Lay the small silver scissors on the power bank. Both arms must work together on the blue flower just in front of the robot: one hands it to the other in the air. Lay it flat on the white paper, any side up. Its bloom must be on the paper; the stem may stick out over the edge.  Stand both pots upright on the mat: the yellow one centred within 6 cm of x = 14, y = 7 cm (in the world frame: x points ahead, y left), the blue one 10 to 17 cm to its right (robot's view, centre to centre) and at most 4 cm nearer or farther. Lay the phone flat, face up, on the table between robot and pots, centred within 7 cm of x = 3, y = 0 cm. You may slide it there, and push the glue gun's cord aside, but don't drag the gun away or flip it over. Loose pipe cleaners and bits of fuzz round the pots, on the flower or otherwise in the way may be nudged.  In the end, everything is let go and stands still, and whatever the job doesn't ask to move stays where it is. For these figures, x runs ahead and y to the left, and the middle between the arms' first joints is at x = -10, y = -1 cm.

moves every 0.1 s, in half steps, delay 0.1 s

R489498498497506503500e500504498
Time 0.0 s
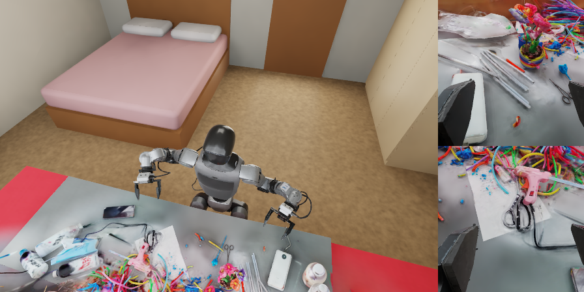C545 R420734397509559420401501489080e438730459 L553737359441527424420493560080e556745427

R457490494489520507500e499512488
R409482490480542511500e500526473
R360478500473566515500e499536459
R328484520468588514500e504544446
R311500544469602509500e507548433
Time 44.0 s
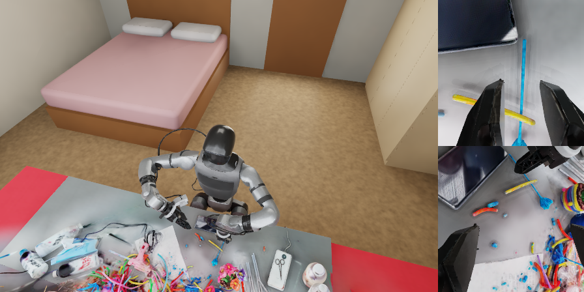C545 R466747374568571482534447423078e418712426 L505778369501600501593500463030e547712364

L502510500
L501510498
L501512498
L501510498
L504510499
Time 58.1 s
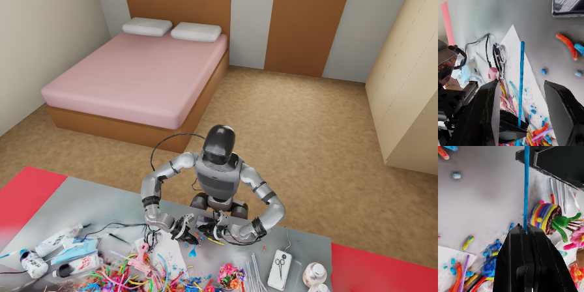C545 R477754355567571480567430476003e426713401 L479754370425558532557581486037e554710366

hold
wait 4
R495508505499496506498e500498500
R479528517499490521498e498490500
R456554533497480542498e494482501
R431574547498470560498e492472502
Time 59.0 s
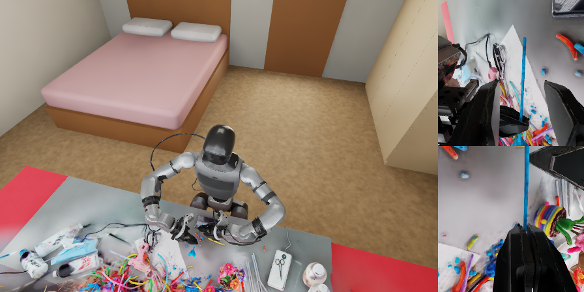C545 R474757358560578483575437481003e426711402 L479754370425558532557581486037e554710366

R406582555498464572498e492468502
R385578560500460578498e493466506
R374566558501460576498e492470508
R380550551501462567498e492472508
R398534540502468553498e494478508
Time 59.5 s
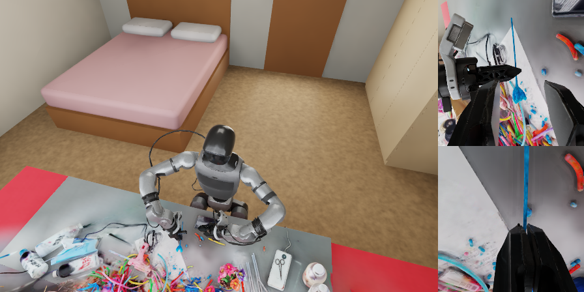C545 R452772369516598492599484507003e424705402 L479754370425558532557581486037e554710366

R429520529502478536498e496484507
R459512518503490520498e497492505
R481506508500496508498
R488504503
R490502502
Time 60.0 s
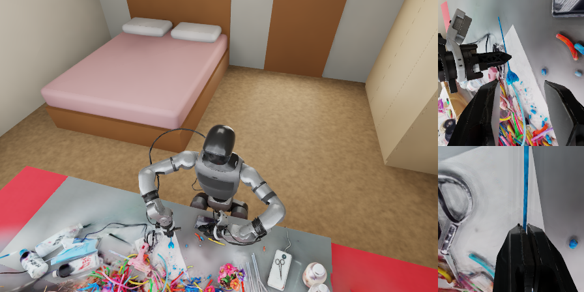C545 R444774372503600493599498516003e424702403 L479754370425558532557581486037e554710366

R490502502
R493502504
R493502504
R494502501
hold
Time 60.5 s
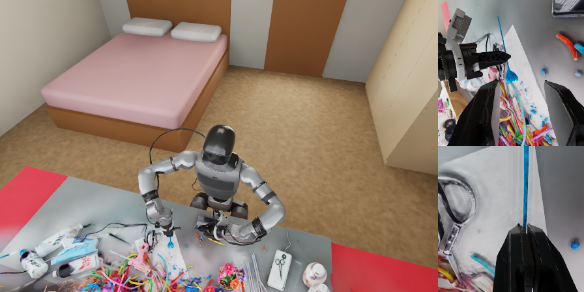C545 R443774373502600493599499516003e423702403 L479754370425558532557581486037e554710366

hold
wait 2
R500504500
R500506498
R498510499
R498508499
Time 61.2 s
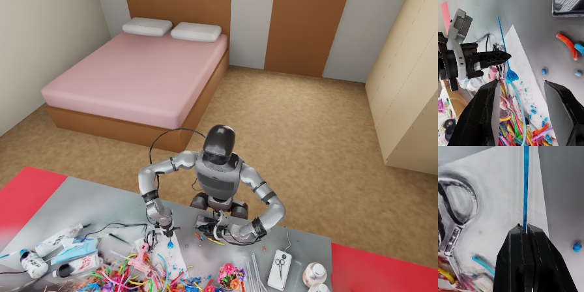C545 R443775373502600494599499517003e423703403 L479754370425558532557581486037e554710366

R496508499
R498510499
R498510499
R498510499
R498510499
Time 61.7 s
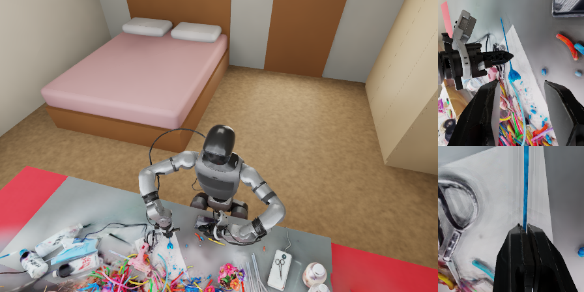C545 R442777373502600493599499517003e424704403 L479754370425558532557581486037e554710366

R500510498
R500508500
R500508500
R500508500
R500508500
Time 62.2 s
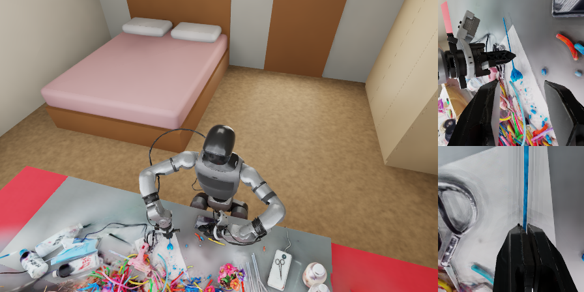C545 R442779372502600493599499517003e424705403 L479754370425558532557581486037e554710366

R500508500
R500510500
R500508500
R500510500
R500512500
